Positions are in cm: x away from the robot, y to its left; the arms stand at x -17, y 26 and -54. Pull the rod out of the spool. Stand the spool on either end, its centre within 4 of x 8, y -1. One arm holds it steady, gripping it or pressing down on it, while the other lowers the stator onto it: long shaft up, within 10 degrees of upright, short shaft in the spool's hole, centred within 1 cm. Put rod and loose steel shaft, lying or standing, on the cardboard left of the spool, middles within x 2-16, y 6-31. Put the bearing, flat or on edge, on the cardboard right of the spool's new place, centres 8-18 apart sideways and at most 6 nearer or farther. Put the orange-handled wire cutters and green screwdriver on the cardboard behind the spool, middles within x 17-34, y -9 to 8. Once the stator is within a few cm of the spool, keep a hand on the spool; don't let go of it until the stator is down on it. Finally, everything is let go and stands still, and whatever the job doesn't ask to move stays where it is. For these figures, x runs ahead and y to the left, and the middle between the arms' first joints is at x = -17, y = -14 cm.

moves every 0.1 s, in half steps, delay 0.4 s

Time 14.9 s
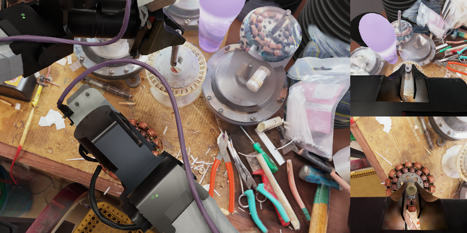C572 R473658289458572555571489569015 L504632329593533517518502402014

hold
hold
hold
hold
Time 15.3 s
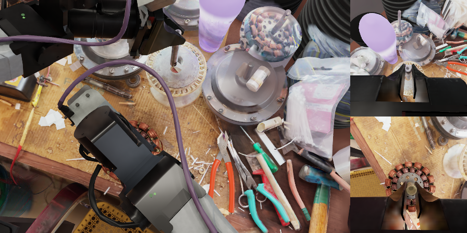C572 R473661289459573554571489569015 L504632329593533517518502402014

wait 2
R506482494 L482502492499500507490
R513464491 L465502485500502516490
R524442485 L441502466497506529490
R533420480 L422494449495510537490
R531416481 L426474451498508530490
R547398473506500508490 L419460446502510533490
R562376464510502515490 L415470439502510538490
R559376466513502516490 L427476448502508533490
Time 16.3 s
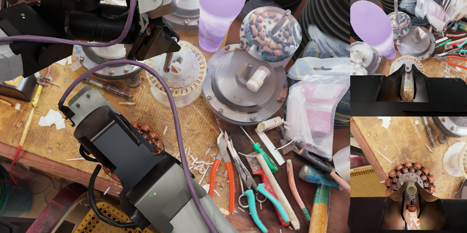C572 R474660288460575553571489569015 L502636328591539515516501401014

R568382466515504519490 L424490452501506536490
R571400471517504523490 L423500453502504538490
R571430471513504520490 L427500457503504535490
R577446466509506518490 L427502453505504538490
